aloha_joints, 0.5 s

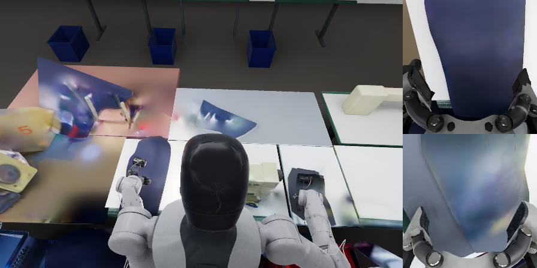R joints -103 -38 97 -87 -51 13 48, 319 -601 38, 35 -36 -87, -23 -93 30, 121. L joints 97 -91 -113 -123 87 -32 -72, 353 383 154, 55 10 -83, -15 -97 -22, 120. Camera -126 8 1301, 57 3 -82, 5 -100 0
[1.687, -1.597, -1.979, -2.152, 1.512, -0.565, -1.261, 1.00, -1.805, -0.660, 1.687, -1.513, -0.882, 0.227, 0.837, 1.00]

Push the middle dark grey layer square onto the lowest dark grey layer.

[1.687, -1.597, -1.979, -2.152, 1.512, -0.565, -1.261, 1.00, -1.834, -0.687, 1.668, -1.611, -0.915, 0.306, 0.872, 1.00]
